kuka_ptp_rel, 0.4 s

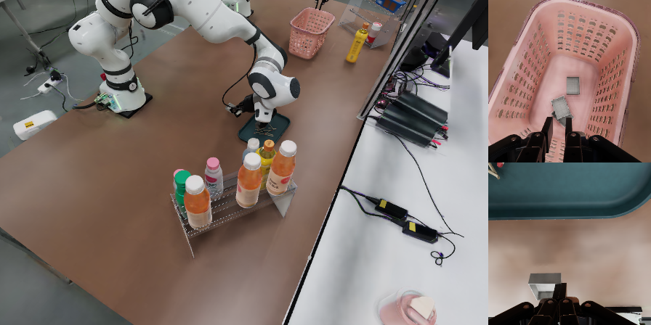R joints 2 45 11 -90 6 90 15, 463 -366 69, -72 8 -69, -7 -100 -3, 1. L joints -2 -1 5 -133 -31 129 99, 515 484 214, 6 -40 -91, -96 -27 6, 18. Camera 888 -1139 884, -24 54 -81, 87 49 6

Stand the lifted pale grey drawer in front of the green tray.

R: PTP_REL {A1 -0.26, A2 -0.06, A3 0.43, A4 0.02, A5 -0.47, A6 -0.08, A7 0.44}
R: GRIP(0.8)
L: PTP_REL {A1 0.03, A2 -0.06, A3 -0.08, A4 -0.10, A5 -0.04, A6 0.03, A7 -0.01}
L: GRIP(17.8)
